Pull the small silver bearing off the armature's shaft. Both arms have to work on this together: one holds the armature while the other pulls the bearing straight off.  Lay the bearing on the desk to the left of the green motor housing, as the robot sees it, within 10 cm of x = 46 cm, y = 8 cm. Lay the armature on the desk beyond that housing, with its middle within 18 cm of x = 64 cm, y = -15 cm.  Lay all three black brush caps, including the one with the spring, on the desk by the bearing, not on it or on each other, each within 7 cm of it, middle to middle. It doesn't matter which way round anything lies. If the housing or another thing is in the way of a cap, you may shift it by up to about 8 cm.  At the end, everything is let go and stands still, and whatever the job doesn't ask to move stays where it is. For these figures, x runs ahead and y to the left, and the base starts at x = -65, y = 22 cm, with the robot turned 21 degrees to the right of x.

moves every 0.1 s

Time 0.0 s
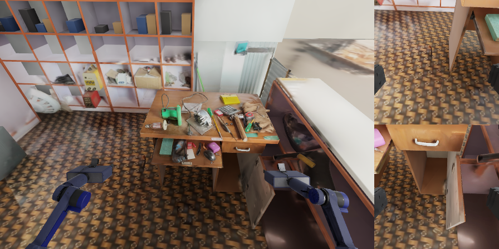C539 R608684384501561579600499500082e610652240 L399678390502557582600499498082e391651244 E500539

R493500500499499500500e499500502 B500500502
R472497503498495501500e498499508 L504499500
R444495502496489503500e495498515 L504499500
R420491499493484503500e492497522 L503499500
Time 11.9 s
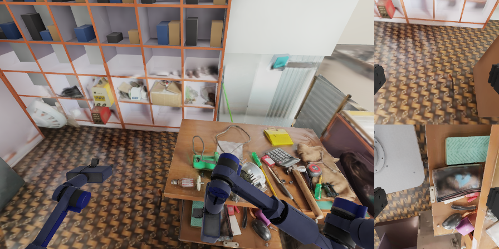C540 R516670321500599516515484598082e594633295 L394682391501557582600499500082e389655244 E500539

B518507502
B518507501
B518508501
B518508501
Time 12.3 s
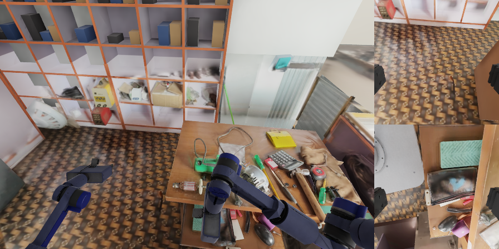C540 R517669318500599516515484598082e595632292 L395680388501557582600499500082e390654242 E500539

B518508501
B518508501
B518507501
B518507502
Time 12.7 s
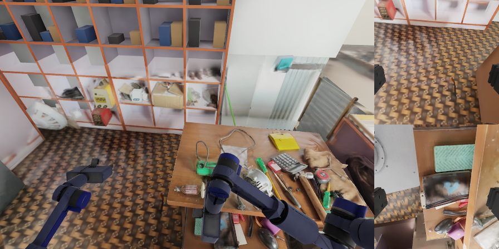C540 R517669316500599516515484598082e596632290 L396680386501557582600499500082e391654239 E500539

B518507502
B518507502
B518507501
B518508501
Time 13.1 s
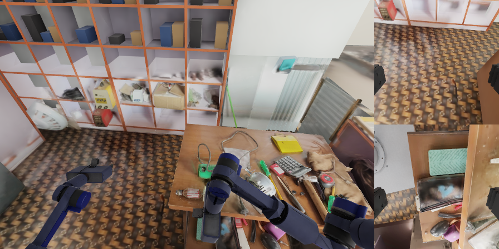C539 R519665320500599516516484597082e598628293 L399676390502557582600499499082e392650244 E500539

B518508501
B518508501
B518507501
B518507502
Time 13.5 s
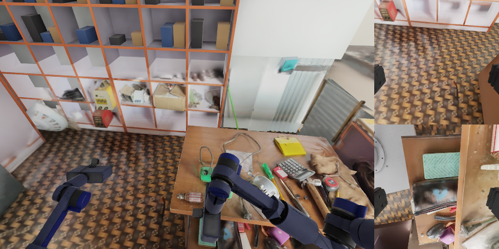C539 R516667316500599516516484597082e594630290 L395679387502557582600499499082e389652240 E500539

B518507502
B518507501
B518508501
B518508501
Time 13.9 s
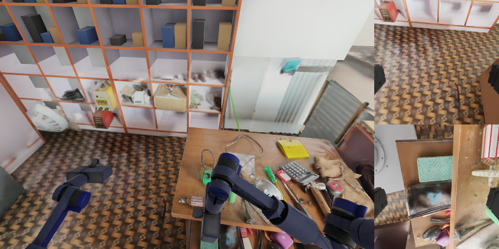C540 R520667319500599516516484597082e598630292 L399678390502557582600499499082e393652243 E500539

B518508501
B518507502
B518507502
B518507501
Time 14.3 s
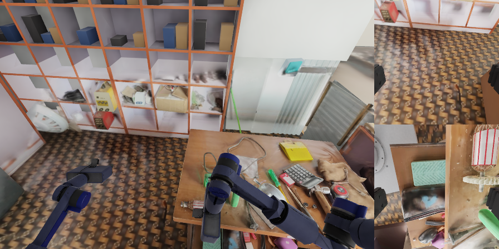C539 R519666319500599516515484598082e598629293 L398678389501557582600499500082e393651242 E500539

B518507501
B518508501
B518508501
B518508502
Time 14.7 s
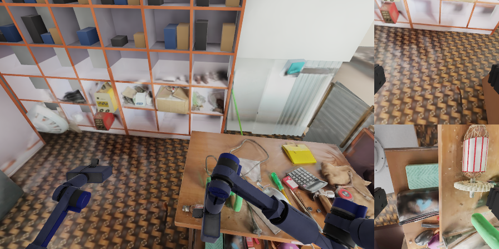C539 R520666319500599516516484597082e599629293 L399678390502557582600499499082e393651243 E500539

B518507502
B518507501
B518507501
B518507501
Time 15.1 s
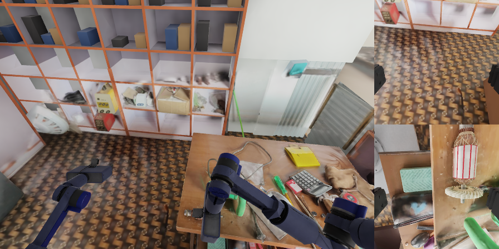C539 R516669320500599516516484598082e594632293 L395680390502557582600499499082e388654244 E500539

B518508501
B518508501
B518508502
B518507502
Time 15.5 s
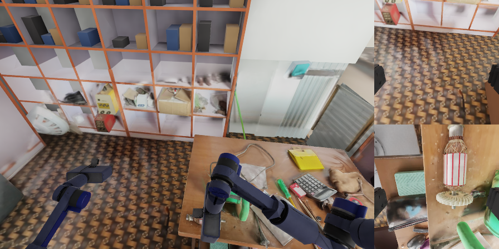C540 R519670317500599516516484597082e597632291 L398681388502557582600499499082e392654241 E500539

B518507501
B518507501
B513506501
B508504501
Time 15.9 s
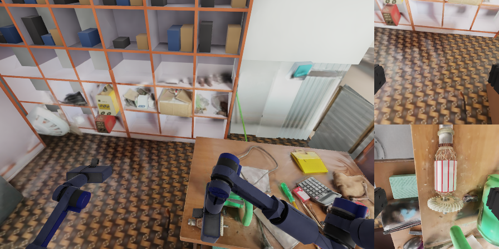C539 R516665313500599516516484597082e594628285 L395677384502557582600499498082e388650238 E500539

hold
hold
hold
hold
E390584
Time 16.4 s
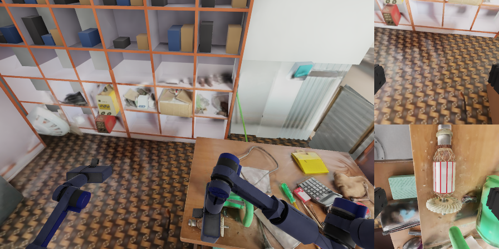C540 R518668316500599516517484597082e596631289 L398679388502557582600499498082e390653242 E497541

E390584
E436537
E485506
hold
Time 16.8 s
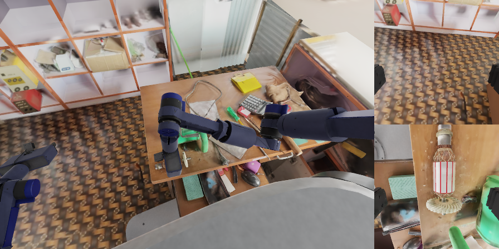C555 R484659320494599515479484596082e567622324 L346670341471557577593499536082e393644203 E478556

hold
R501517507e509505498
R505548519500499500500e524512494
R509554521e527513493
R507527510e514506496
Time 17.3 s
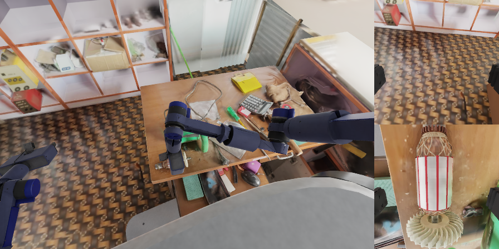C555 R486674327494599515479484596082e574625322 L346670341471557577593499536082e393644203 E478556

R502505501
R500500500
hold
hold
R499506501500499500472
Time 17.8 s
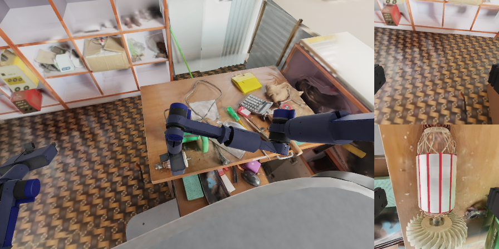C555 R486676327494599515478484596076e574625322 L346670341471557577593499536082e393644203 E478556

R498512501500499500472
R498514501500500500485
R499509501
R499508501
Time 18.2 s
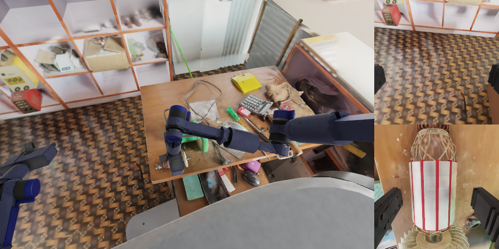C555 R485680328493599515478484596056e575626321 L346670341471557577593499536082e393644203 E478556

R499512502
R499514502
R499509501
R500503500500500500460
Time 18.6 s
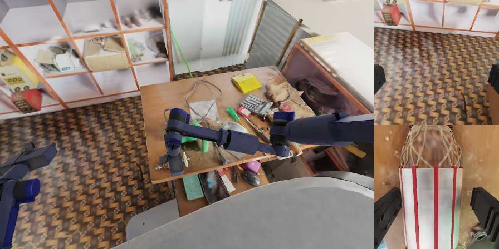C555 R485684328494599515478484596048e575627320 L346670341471557577593499536082e393644203 E478556

R500501500500500500460
R500500500500500500460
R500500500500500500463
R500500500500500500463
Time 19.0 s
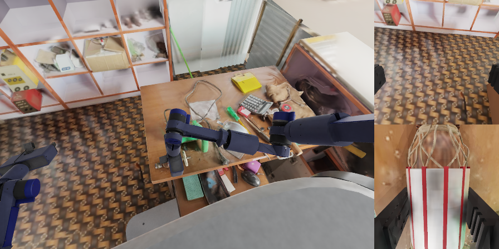C555 R485684328494599515478484596038e575626320 L346670341471557577593499536082e393644203 E478556

R500500500500500500463
R501485498
R501470497
R502463494497498508490
R503459492493495514490
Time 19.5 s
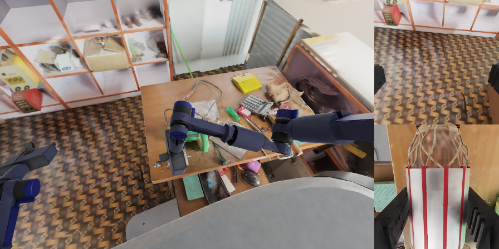C555 R485672325486598511476486596038e579626322 L346670341471557577593499536082e393644203 E478556

R505460495493495515490
R504461499493495516490
R504462502493495515490
R503462504493495515490
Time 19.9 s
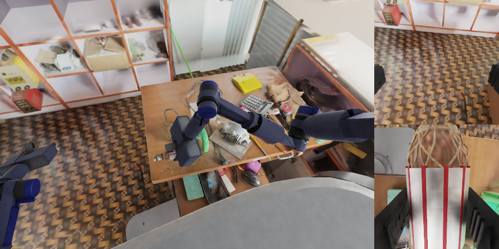C555 R487654325463593499471490595038e592625325 L346670341471557577593499536082e393644203 E478556

R502463505493495516490
R502463507493496515490
R502465508493495515490
R501465509493495516490
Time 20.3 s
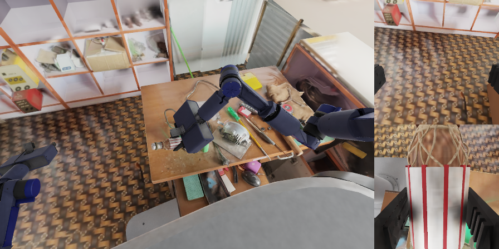C555 R487638327442580485466492594038e603623326 L346670341471557577593499536082e393644203 E478556

R502468510493496515490
R502471511493495515490
R501485506496497509490
R500497502
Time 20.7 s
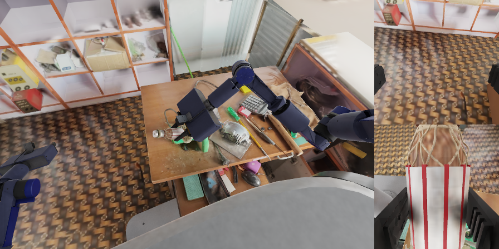C555 R488629331431568477462493592038e610623325 L346670342471557577593499536082e393643203 E478556

hold
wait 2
L505498502500501499500e500500502
L518493509499504498500e500499507
L537485517499509496500e501499513
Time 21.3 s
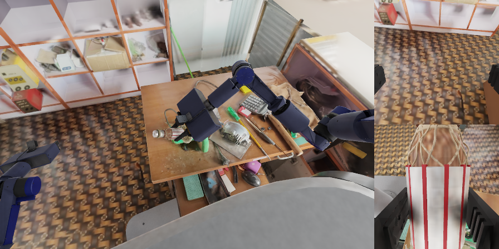C555 R488629331431568477462493592038e610623325 L351668344476558578595497531082e393643205 E478556

L556476522499514494500e503498518
L574468524499518493500e504497523
L591459522499523493500e504495527
L603452514500529494500e504494529
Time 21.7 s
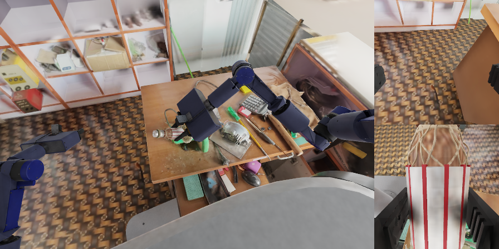C555 R488629331431568477462493592038e610623325 L387653353507561579599488500082e395642215 E478556

L611446503501533496500e505493530
L614443489502536498500e505491532
L610443475503538500500e505490531
L601446463504539502500e505489530
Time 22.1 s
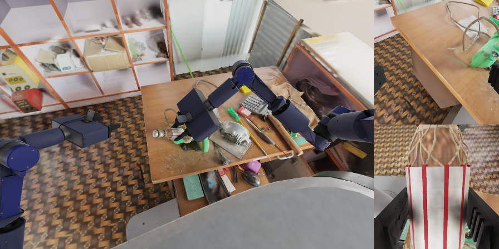C555 R487629331431568477462493592038e610623325 L435629345550558564583487446082e397638228 E478556

L588452454506537504500e505489527
L572460451507533504500e505490522
L555470454506528504500e505491519
L537479464504521504500e504493515
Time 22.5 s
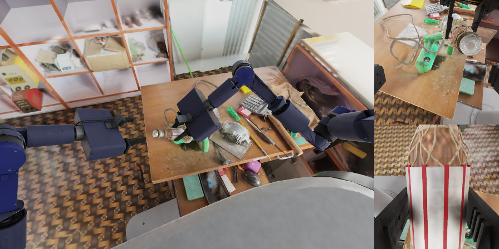C555 R487629331431568477462493592038e610623325 L464613325572557540550497413082e399634237 E478556

L519488479503512502500e502495509
L507496492501504501500e500499503
L501500498
hold
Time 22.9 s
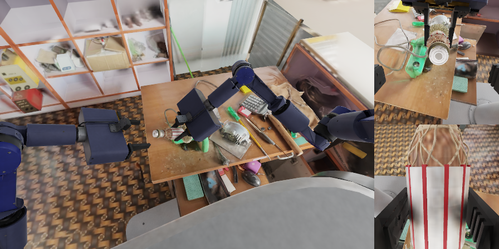C555 R487629331431568477462493592038e610623325 L467611321574558535544500410082e400633239 E478556

hold
hold
L505503502500501499460
L510507504500501499460
L511508505500500500465
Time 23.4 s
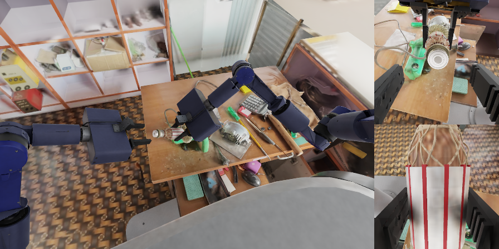C555 R487629331431568477462493592038e610623325 L470613322574557535543500410047e401633238 E478556

L511507504500500500482
L510507504500500500492
L510508505
L508506504
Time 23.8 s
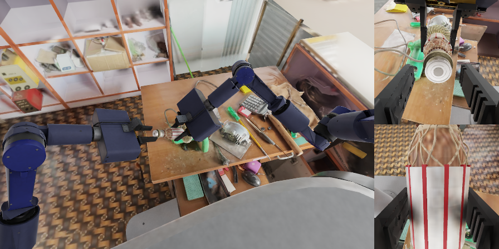C555 R487629331431568477462493592038e610623325 L474616324574557535543500410035e403634238 E478556

L505504502
L504503501
L502502501500500500465
L501501500500500500465
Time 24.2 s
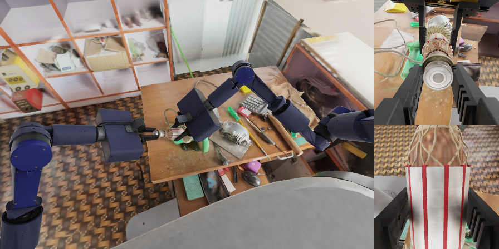C555 R487629331431568477462493592038e610623325 L475617325574557535543500410021e404634238 E478556

L500500500500500500479
L500500500500500500480
L500500500500500500480
L498499499
L497497498
L496497498
L495497498
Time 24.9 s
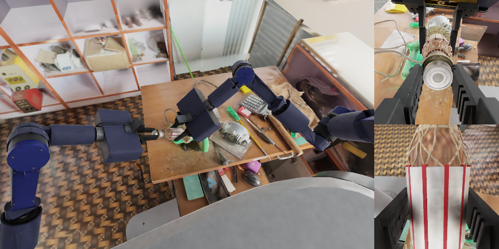C555 R487629330430568476462493592038e610623325 L475616324574557535543500410021e403634238 E478556

L492494496
L488490495
L489481495
L492472497
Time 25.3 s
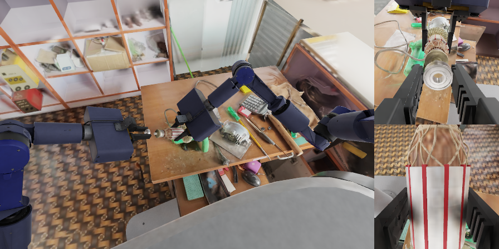C555 R487629331431568477462493592038e610623325 L470610322574558535543499410021e401633240 E478556

L496482499
L499495500
hold
hold
R495502513502502499490e494499503
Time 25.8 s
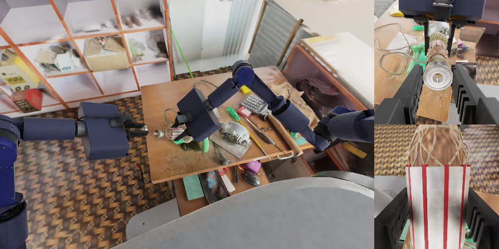C555 R487629332431568477462492592038e608622326 L469606322574557535543500410021e401631243 E478556

R483504548508506498490e480494512
R472504583514509496490e464488522
R469502601518510493490e454481527
R472498598518510492490e453477527
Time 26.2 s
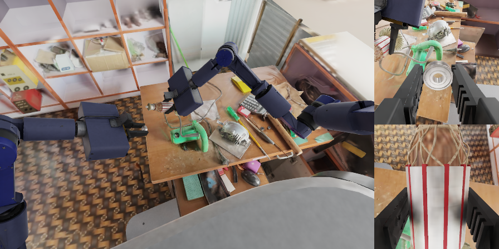C555 R477632368436577502473475593038e595617334 L469606322574557535543500410021e401631243 E478556

R478494579515508492490e460477521
R487495548509504494490e473484513
R495497517504501498490e490494505
R499499502
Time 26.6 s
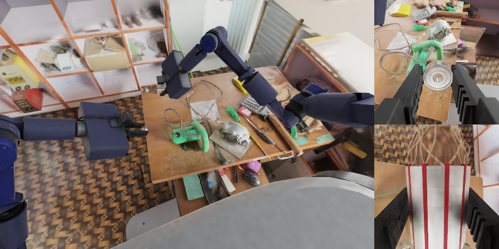C555 R472630385441580515476466591038e584612340 L469606322574557535543500410021e401631243 E478556

hold
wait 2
R499506506e498500499
R496520520503502497490e492501498
R494537536507503494490e485501497
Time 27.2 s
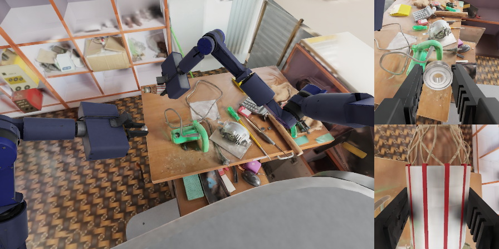C555 R471637391444581519477463590038e582612339 L469606322574557535543500410021e401631243 E478556

R494552544510501491490e480501496
R498564545512500487490e475501494
R503569541513498484490e473500493
R508568533512495483490e475499493
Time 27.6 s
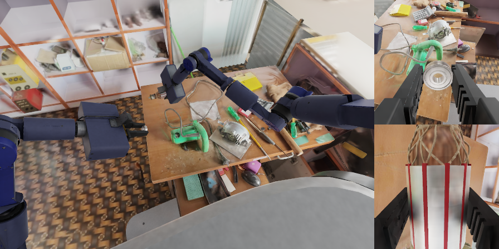C555 R472665410461586533465453581038e572612337 L469606322574557535543500410021e401631243 E478556

R510560523511494484490e478499494
R509546514508494486490e482499495
R505527506505495491490e488499497
R501508502502498497490e497500499
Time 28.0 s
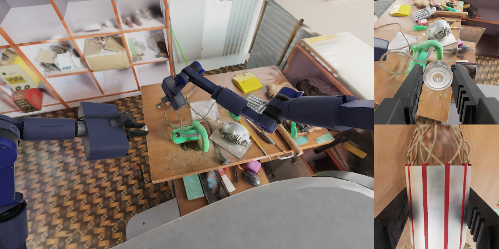C555 R476681415473588539452452573038e566612335 L469606322574557535543500410021e401631243 E478556

hold
hold
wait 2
R499505500
R499509500
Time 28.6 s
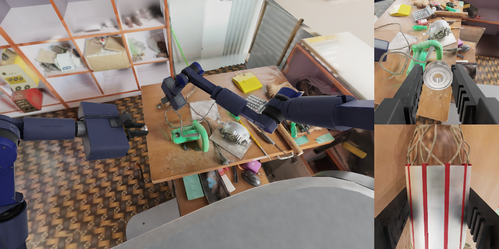C555 R475683415473588539451452573038e565612335 L469606322574557535543500410021e401631243 E478556

R499507500
R500505500
R500503500500500500519
R500501499500500500519
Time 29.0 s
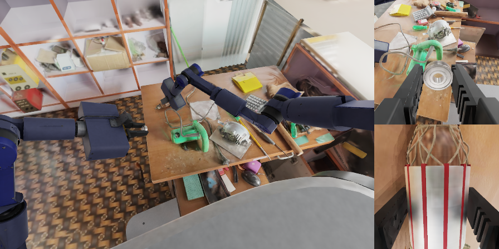C555 R475684416473588540451452573049e565612335 L469606322574557535543500410021e401631243 E478556

R500501499500500500514
hold
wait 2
R501477500
R501452500
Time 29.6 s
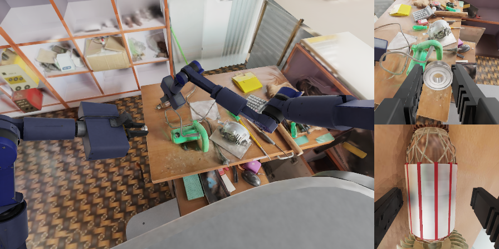C555 R475677415473588540451452573056e565610336 L469606322574557535543500410021e401631243 E478556

R512448506495501494478
R524452511489502488478
R525450514488502487489
R524450513488502486500
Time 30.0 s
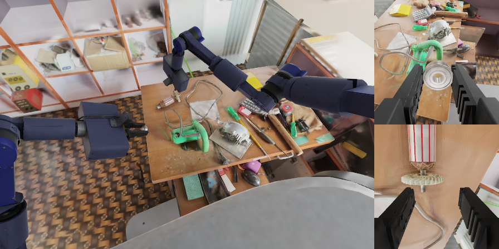C555 R485656420489596526446473580035e561596345 L469606322574557535543500410021e401631243 E478556

R513471507494501492500
R501491502
R501502499
hold
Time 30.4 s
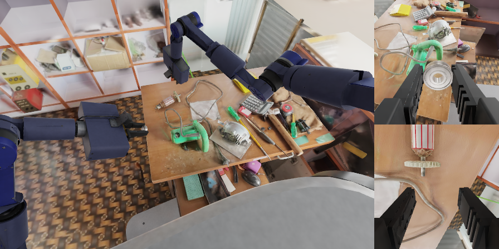C555 R486650421493597523446477581034e557588348 L469606322574557535543500410021e401631243 E478556

hold
L504506502498500500490e500500500
L513521508493498502490e499497504
L522540514488495506490e499493510
L526558519484493510490e499490514
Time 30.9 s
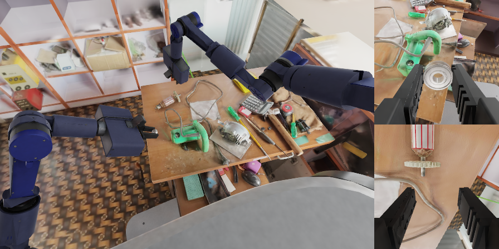C555 R486650421493597523446477581034e557588348 L476619326568567530548490413021e400629245 E478556

L524575521482490513490e499488517
L516587520482487516490e499487518
L502592519484484519490e500486518
L488590519488483520490e501486517
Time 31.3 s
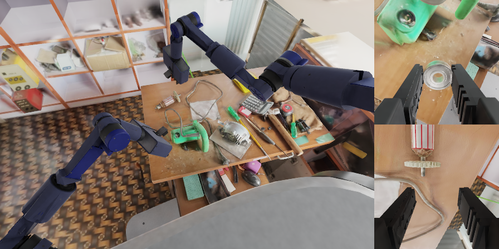C555 R486650421493597523446477581034e557588348 L481658334543588522570484430021e400624253 E478556

L476581519493484520490e501487515
L468567517496486518490e501489513
L470548513498489514490e501492509
L480526508500494508490e500495505
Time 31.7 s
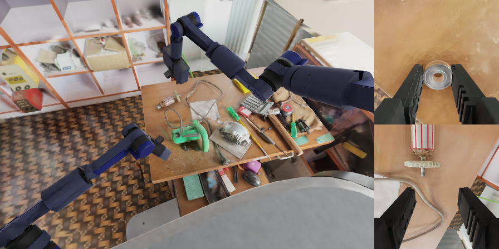C555 R486650421493597523446477581034e557588348 L469684341516596522584498446021e401620258 E478556

L493509504500498503490e499498502
L499502501
hold
hold
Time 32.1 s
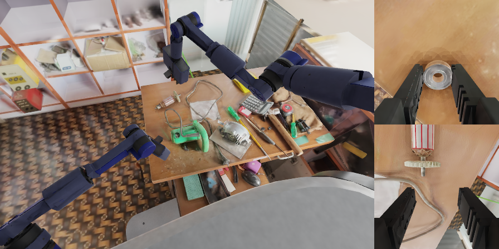C555 R486650421493597523446477581034e557588348 L468685341514596522585500447021e401619258 E478556

hold
L500501500
L500503500
L500503500
L500503500
L500503500
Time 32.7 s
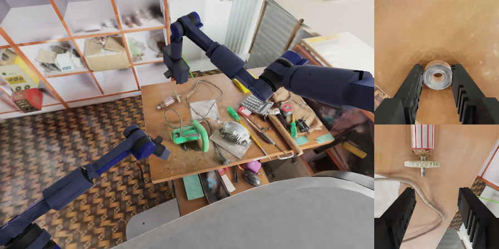C555 R486650421493597523446477581034e557588348 L468686342514596523585500447021e401619258 E478556

L500503500
L500502500
L500502500
L500503500
